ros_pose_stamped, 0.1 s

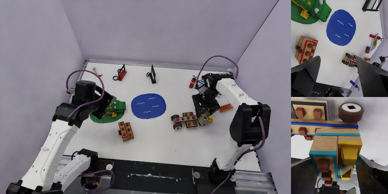R 302 -265 115, -2 0 -100, 25 -97 -1, 63. L 241 231 244, 69 -12 -72, 58 -49 65, 73. Camera -135 50 882, 56 2 -83, 7 -100 3
right_pose: {position: {x: 0.3023, y: -0.2654, z: 0.1154}, orientation: {x: -0.992, y: -0.126, z: 0.010, w: 0.002}}
right_gripper: {position: 0.0630}
left_pose: {position: {x: 0.2414, y: 0.2307, z: 0.2439}, orientation: {x: 0.812, y: 0.446, z: 0.294, w: 0.236}}
left_gripper: {position: 0.0733}

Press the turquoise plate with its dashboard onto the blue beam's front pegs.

right_pose: {position: {x: 0.3137, y: -0.2632, z: 0.1096}, orientation: {x: -0.994, y: -0.109, z: -0.008, w: 0.002}}
right_gripper: {position: 0.0222}
left_pose: {position: {x: 0.2414, y: 0.2304, z: 0.2439}, orientation: {x: 0.811, y: 0.446, z: 0.294, w: 0.237}}
left_gripper: {position: 0.0737}
